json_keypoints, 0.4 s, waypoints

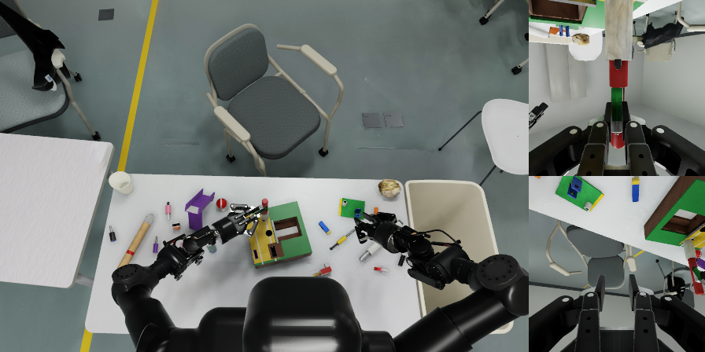R 392 -252 261, 58 38 -72, -55 83 -1, 30. L 433 70 174, 60 -78 -17, 79 61 -1, 13. Camera 28 29 1372, 41 3 -91, 6 -100 0
{"right": {"points": [322.1, -297.7, 347.2, 406.0, -272.8, 261.3, 378.1, -230.8, 261.0]}, "left": {"points": [360.8, 164.2, 194.4, 445.6, 80.2, 173.7, 419.4, 60.2, 173.9]}}

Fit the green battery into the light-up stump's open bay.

{"right": {"points": [321.5, -297.0, 347.0, 405.4, -272.1, 261.2, 377.8, -230.4, 260.8]}, "left": {"points": [363.6, 160.6, 202.1, 441.6, 74.9, 169.6, 425.8, 62.7, 169.7]}}
